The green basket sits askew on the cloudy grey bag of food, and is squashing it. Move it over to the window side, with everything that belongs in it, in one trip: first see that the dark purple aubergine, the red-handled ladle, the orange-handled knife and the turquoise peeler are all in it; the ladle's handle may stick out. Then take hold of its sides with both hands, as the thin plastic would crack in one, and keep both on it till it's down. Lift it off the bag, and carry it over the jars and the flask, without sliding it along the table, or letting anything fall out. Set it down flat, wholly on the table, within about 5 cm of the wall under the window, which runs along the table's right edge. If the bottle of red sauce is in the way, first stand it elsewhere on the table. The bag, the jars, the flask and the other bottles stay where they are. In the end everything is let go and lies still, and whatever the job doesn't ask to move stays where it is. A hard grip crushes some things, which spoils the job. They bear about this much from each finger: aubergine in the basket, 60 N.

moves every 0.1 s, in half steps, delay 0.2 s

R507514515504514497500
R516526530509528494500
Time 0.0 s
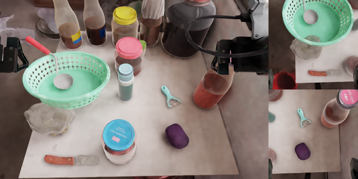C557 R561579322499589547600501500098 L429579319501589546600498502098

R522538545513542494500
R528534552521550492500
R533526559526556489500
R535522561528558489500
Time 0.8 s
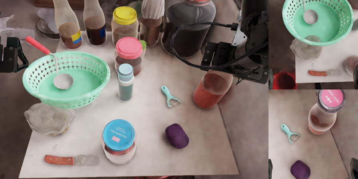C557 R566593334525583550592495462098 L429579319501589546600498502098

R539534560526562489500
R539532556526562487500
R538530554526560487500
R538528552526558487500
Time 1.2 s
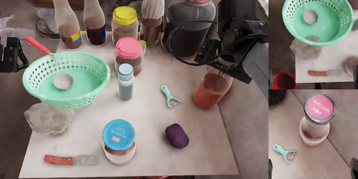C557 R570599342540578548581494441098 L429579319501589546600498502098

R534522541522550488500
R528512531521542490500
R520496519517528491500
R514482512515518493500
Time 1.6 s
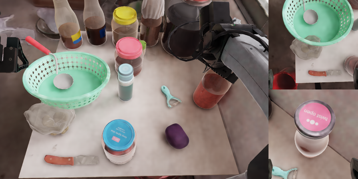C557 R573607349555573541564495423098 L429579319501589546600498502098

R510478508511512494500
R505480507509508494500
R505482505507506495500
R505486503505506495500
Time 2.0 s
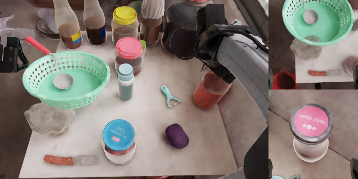C557 R575608350559570540558498418098 L429579319501589546600498502098

R503488504503504495500
R503492504
hold
R502506498
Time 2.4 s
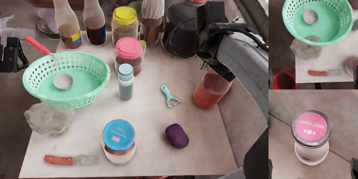C557 R575605351561568541556499417098 L429579319501589546600498502098

R500504498
hold
R500504498
R500504498
R500504498
R500504498
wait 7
R514518510
R528532519
R540548531
R550554538
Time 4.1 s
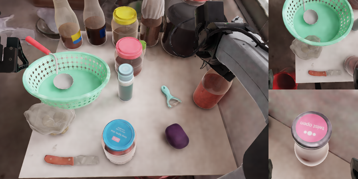C557 R576606351562567540556498417098 L429579319501589546600498502098

R546548542505496503500
R542540543507494503500
R531528539509494503500
R525520534509494503500
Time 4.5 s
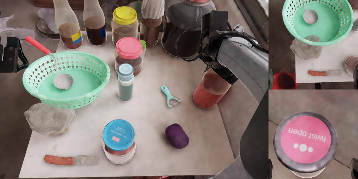C557 R584616354563569536554495416098 L429579319501589546600498502098

R513510526509494503460
R508502519507496503460
R504500513506496501460
R504500509504498501460
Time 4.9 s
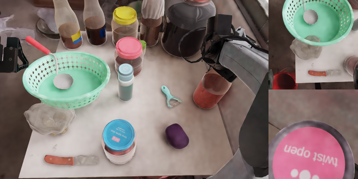C557 R587619358562568538555497416071 L429579319501589546600498502098

R504500509504498501460
R504500509504498501460
R504490509
R504478509
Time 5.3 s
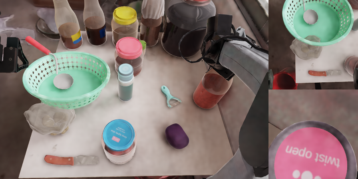C557 R587619358562568539555497417062 L429579319501589546600498502098

R503460508
R503440508
R501420508
R501402504
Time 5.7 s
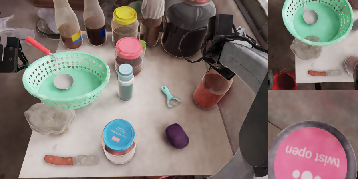C557 R587619359561569539556497417062 L429579319501589546600498502098

R501386504509500496490
R505372505513502494490
R512368512520504488490
R517362517526506485490
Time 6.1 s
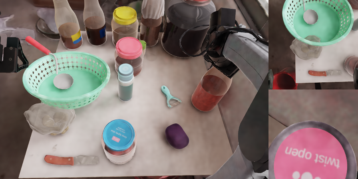C557 R586618357556575534558494419062 L429579319501589546600498502098

R522364522533508482490
R525364528537508479490
R526364530539508479490
R526364532539508479490
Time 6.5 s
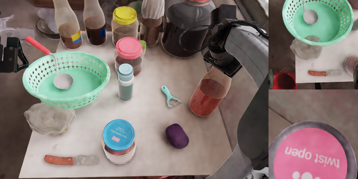C557 R584618355553580529559490420062 L429579319501589546600498502098

R526364532541508478490
R526364532541508478490
R528368531541508478490
R527376528537510479490
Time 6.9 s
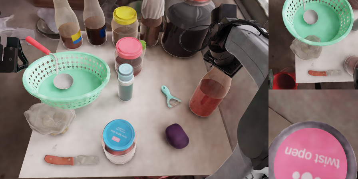C557 R584617355552580530560490420062 L429579319501589546600498502098

R526390520533510480490
R524410510527510481490
R522436500519510482490
R518466499510508488490
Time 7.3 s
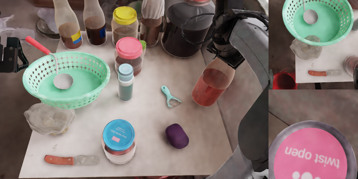C557 R585607359555575537559497420062 L429579319501589546600498502098

R513490502504506491490
R507504505
R501506508
R499508508
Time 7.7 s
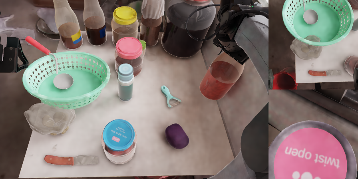C557 R588600358561569539556497417062 L429579319501589546600498502098

R499508508
R499508508
R499508506
R501510504
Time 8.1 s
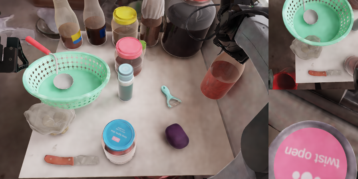C557 R588600359561568540556498417062 L429579319501589546600498502098

R500512502
R500512500
R500512500
R500512500
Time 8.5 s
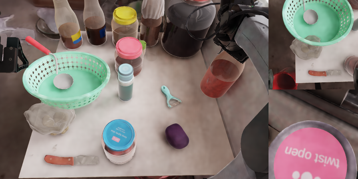C557 R588600359561568541556499417062 L429579319501589546600498502098

R497512509
R495510517
R491508538
R485500553
R479486577
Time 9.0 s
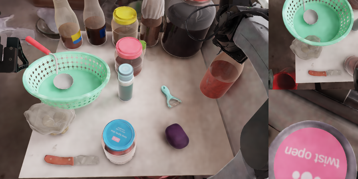C557 R588602360561569539556497417062 L429579319501589546600498502098

R475472588506500501490
R474468590506502501490
R475472584
R481488562
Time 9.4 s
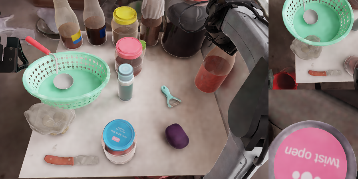C557 R585605373560569540557497418062 L429579319501589546600498502098

R485502541494504499490
R493520516489504498490
R498530500487504498490
R503536485487504498490
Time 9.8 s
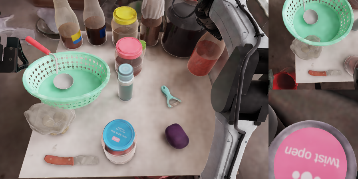C557 R581604389560567544557503418062 L429579319501589546600498502098

R505534483491504497490
R505530485495504497490
R504526487
R504514489
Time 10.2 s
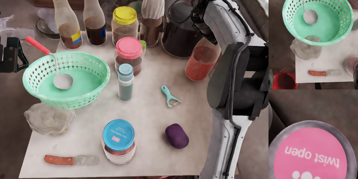C557 R580612389560569540557499418062 L429579319501589546600498502098

R503506493
R503502493506502497490
R505502493
R502510487
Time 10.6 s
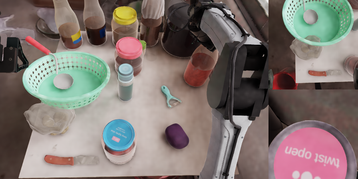C557 R581619389560570539556497418062 L429579319501589546600498502098

R496520480
R494526479493498505490
R492536477489496508490
R490534477488496510490
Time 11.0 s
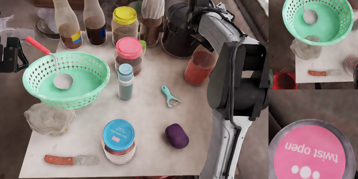C557 R582619391565564542555500416062 L429579319501589546600498502098

R487534476486494511490
R485534474484494513490
R485534474484494513490
R485534474484494513490
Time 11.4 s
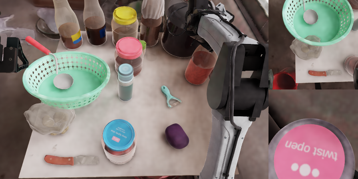C557 R582619391566562543554500416062 L429579319501589546600498502098

R485534474484494513490
R485534474484494513490
R486534476484494513490
R484534479484494513490
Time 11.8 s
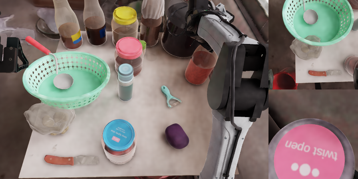C557 R582619391566562543554501416062 L429579319501589546600498502098

R484534481484494513490
R486534480484494511490
R487534482484494511490
R487534484485496509490
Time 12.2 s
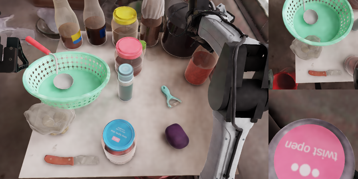C557 R582619390565562543554501416062 L429579319501589546600498502098

R487532486485496507490
R490532490487498506490
R494532489489498504490
R496530491489498504490
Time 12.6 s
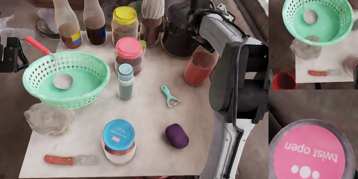C557 R582619389563565543555501417062 L429579319501589546600498502098

R496530491488498502490
R496528491490498502490
R497528492490498502537
R497528494490500502537
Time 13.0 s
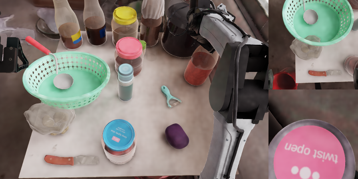C557 R581619389563565543555501417062 L429579319501589546600498502098

R499524494490500500530
R507512503497500494500
R510506508501500492500
R510504510501500492500
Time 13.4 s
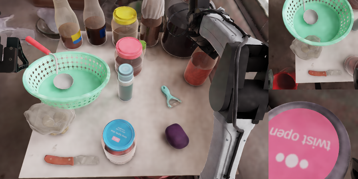C557 R580622387559570540556500417097 L429579319501589546600498502098

R508504509501500492500
R489496494501500492500
R467482477501500494500
R442470460 L504522489497512505500
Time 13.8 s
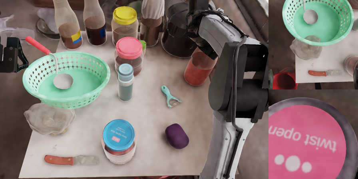C557 R580623387560570540556499417097 L429579319501589546600498502098

R421452447 L509546480493522507500
R421434443508490501500 L513570469490536512492
R433428443506478501500 L514570467493544516492
R444438447504468501494 L515568469495550517491
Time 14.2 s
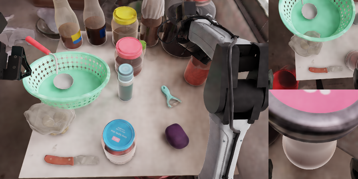C557 R571626382560570538559494419097 L430585317502591541600499497097

R442448458501460504494 L517568470497554517495
R435466465499452506493 L517572470497554517493
R426478471497448507500 L517574472497556517495
R428500474497444509494 L517572472497556517493
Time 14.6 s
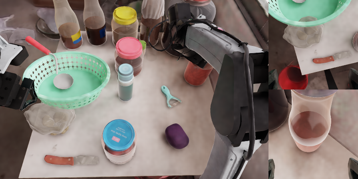C557 R561621372553571546571492430091 L432601309505595531596504472085

R436514481497444509500 L515572473495556519495
R445526490499442508494 L515574473495556519493
R449532499500442510500 L513576471495554519495
R454532506502442510494 L511578472493554518493
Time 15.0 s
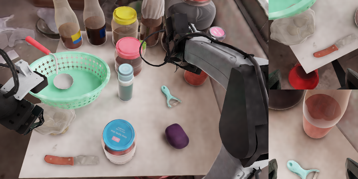C557 R554626367541576551585489448084 L435613303506597524587507451078

R459530511504442511500 L511578474493554518495
R468530514506442511494 L510578476493554518493
R472532515506442511500 L510578476495554517495
R471534518504440511494 L508580476495552517493
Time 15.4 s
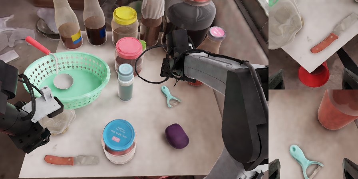C557 R549638364525581554596489473077 L437627296504599515570508429069

R469542518502438510500 L508580478495552517495
R468556516499438508494 L507582482493552518495
R469564510497438509500 L506584487493552518500
R471564507496438509494 L503588493493550518500
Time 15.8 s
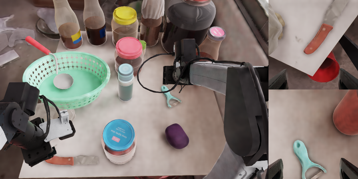C557 R548646365508582556600492497070 L439642290500600507549507413062

R471560507498438511500 L502588498493550516500
R473554507498440511495 L500578510495546515500
R471548509500442510500 L498568521498542513500
R472528513502452510500 L497550527502532510500
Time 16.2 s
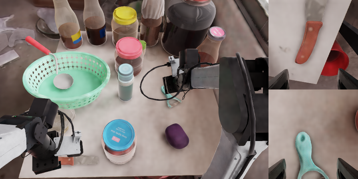C557 R547660364493587550597495524063 L440657286493600499525501403060

R475512517506460511500 L496536525503526508500
R477494516508472511500 L499518518503518504500
R482488513508482509500 L499508508502512502500
R484484511506488509500 L500502500500506500500
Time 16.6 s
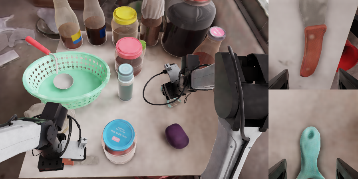C557 R545668364482588544590498543061 L440665289488599499510501401060

R486484511506492509500 L501502494
R488484510506494509500 L500502490
R488486510504494509500 L500502488
R492486510503496508500 L500502488
